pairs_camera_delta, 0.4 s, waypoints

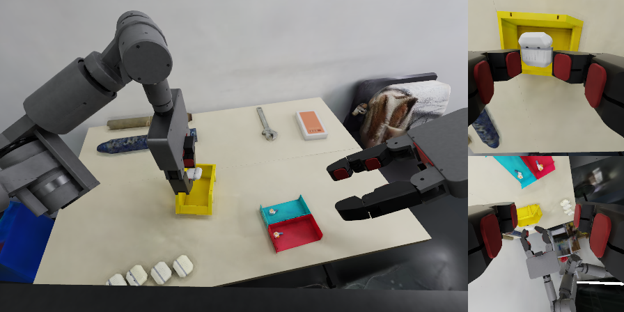R 250 79 528, -78 41 47, -18 58 -80, 106. L -148 73 717, 1 61 80, -5 79 -61, 28. Base. Camera 1439, -1 -67 -74

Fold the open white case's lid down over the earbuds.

R: position x=+0 y=+0 z=+0 rotation rx=+0.0 ry=+0.1 rz=+0.0 | L: position x=+1 y=+3 z=+5 rotation rx=+0.6 ry=+0.0 rz=+0.1 grip=-9 | base forward=+0 left=+0 turn_left=-0.1
